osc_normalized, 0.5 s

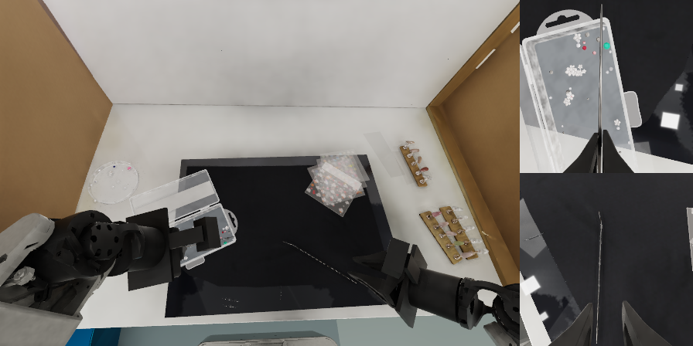R 344 -119 56, 37 60 -71, 86 -52 1, 23. L 384 195 57, 18 -26 -95, -97 -19 -13, 4. Camera 297 84 508, 46 -7 -88, -3 -100 6

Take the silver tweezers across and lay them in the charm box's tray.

[-0.009, 0.003, -0.007, -0.003, 0.003, 0.009, 0.46, 0.009, 0.082, -0.020, -0.031, 0.200, 0.019, 1.00]
